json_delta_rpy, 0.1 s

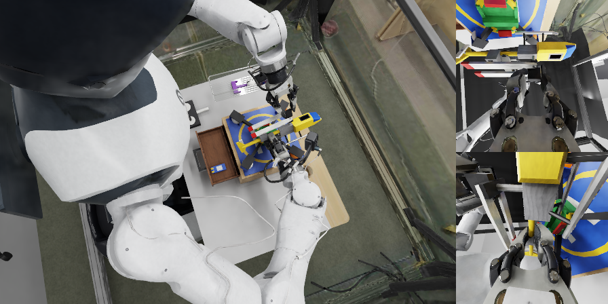R 372 -36 253, -2 95 -30, 19 -29 -94, 12. L 431 3 332, 18 -65 -74, 98 7 17, 26. Camera 145 -257 1072, 8 25 -96, 95 -32 0

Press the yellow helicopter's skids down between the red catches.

{"right": {"position": {"x": -0.8, "y": 0.8, "z": 0.7}, "grip": 0.27}, "left": {"position": {"x": -0.4, "y": 0.0, "z": -0.7}, "grip": 0.00}}
